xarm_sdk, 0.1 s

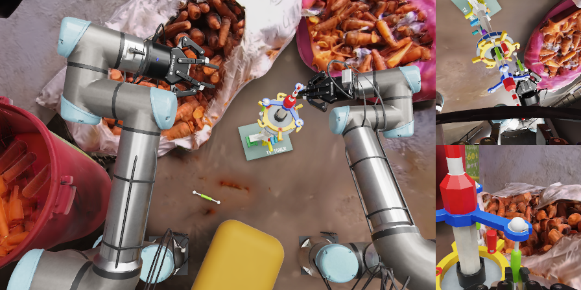R 528 -169 351, 7 87 -49, 100 -7 1, 10. L 472 107 594, -1 -86 -51, 92 -21 33, 41. Camera 139 92 1265, 24 0 -97, 0 -100 0
right.set_servo_cartesian([528.2, -169.5, 350.7, 178.6, -60.4, 87.1])
right.set_gripper_position(93)
left.set_servo_cartesian([471.7, 106.9, 594.2, 147.1, 52.3, 50.3])
left.set_gripper_position(394)

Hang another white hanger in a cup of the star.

right.set_servo_cartesian([528.3, -169.4, 350.3, 178.6, -60.4, 87.1])
right.set_gripper_position(25)
left.set_gripper_position(390)
